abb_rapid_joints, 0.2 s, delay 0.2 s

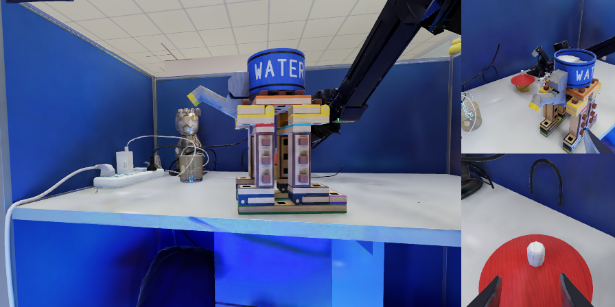R joints 3 136 102 14 -25 -9, 659 -201 115, 82 45 -34, 48 -88 0, 41. L joints 8 38 46 -14 55 8, 241 197 353, 68 -73 -8, -73 -68 -2, 86. Camera -54 -23 124, 100 1 -4, 1 -100 -1
T_ROB_R: MoveAbsJ [2.9,135.7,102.2,13.8,-24.5,-9.5], vmax, fine, tool0;
T_ROB_R: g_MoveTo 41.0;
T_ROB_L: MoveAbsJ [7.6,38.3,46.1,-14.3,54.7,8.0], vmax, fine, tool0;
T_ROB_L: g_MoveTo 85.9;

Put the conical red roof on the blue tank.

T_ROB_R: MoveAbsJ [3.0,135.2,101.4,14.5,-23.4,-9.2], vmax, fine, tool0;
T_ROB_R: g_MoveTo 40.6;
T_ROB_L: MoveAbsJ [6.7,35.3,42.9,-15.6,53.3,8.1], vmax, fine, tool0;
T_ROB_L: g_MoveTo 87.1;
